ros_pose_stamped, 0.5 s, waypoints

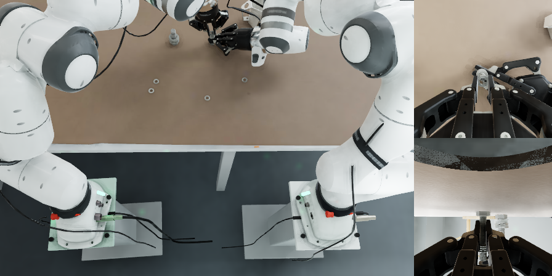R 557 -32 25, 33 85 -41, -93 36 -1, 10. L 551 -28 75, 13 -16 -98, 6 -98 17, 18. Camera -219 6 985, 37 -2 -93, 0 -100 2
right_pose: {position: {x: 0.5569, y: -0.0321, z: 0.0246}, orientation: {x: -0.476, y: 0.692, z: 0.305, w: 0.449}}
right_gripper: {position: 0.0097}
left_pose: {position: {x: 0.5510, y: -0.0282, z: 0.0747}, orientation: {x: 0.994, y: 0.037, z: 0.060, w: 0.084}}
left_gripper: {position: 0.0179}

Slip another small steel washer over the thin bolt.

right_pose: {position: {x: 0.5562, y: -0.0340, z: 0.0189}, orientation: {x: -0.479, y: 0.695, z: 0.302, w: 0.442}}
right_gripper: {position: 0.0000}
left_pose: {position: {x: 0.5553, y: -0.0309, z: 0.0663}, orientation: {x: 0.993, y: 0.037, z: 0.070, w: 0.089}}
left_gripper: {position: 0.0005}
